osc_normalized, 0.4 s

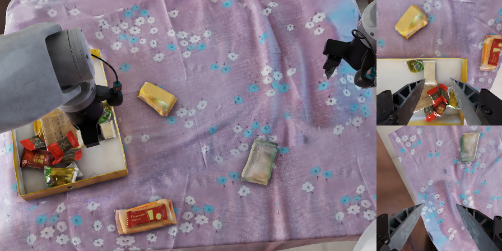R 294 -444 157, 0 0 -100, 71 71 0, 65. L 444 49 101, -1 0 -100, -99 17 1, 50. Camera 100 2 825, 34 -17 -93, -44 -90 0

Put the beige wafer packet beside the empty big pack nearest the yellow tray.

[0.000, 0.000, 0.000, 0.000, 0.000, 0.000, -0.58, 0.088, 0.017, 0.004, 0.002, 0.002, 0.012, -0.24]
